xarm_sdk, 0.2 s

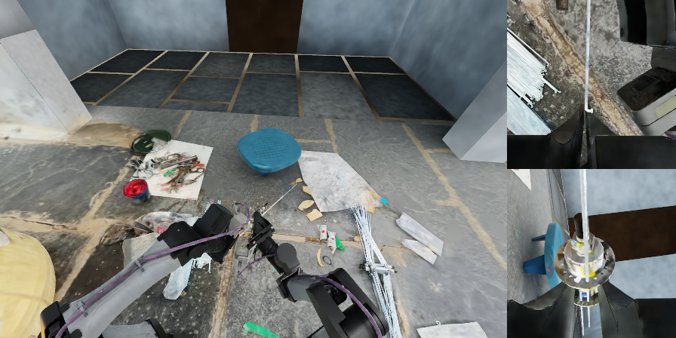R 357 -44 218, 73 67 12, -6 -11 99, 22. L 234 50 205, 39 -33 -86, -64 -77 1, 2. Camera -44 -53 876, 70 2 -71, 3 -100 0
right.set_servo_cartesian([357.2, -43.5, 218.0, 82.9, -2.4, 132.8])
right.set_gripper_position(215)
left.set_servo_cartesian([234.3, 49.7, 204.6, 179.5, -30.6, -39.8])
left.set_gripper_position(19)

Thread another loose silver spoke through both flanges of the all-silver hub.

right.set_servo_cartesian([357.6, -45.0, 219.1, 82.7, -2.5, 132.9])
right.set_gripper_position(0)
left.set_servo_cartesian([255.3, 28.9, 211.9, 178.3, -31.6, -38.8])
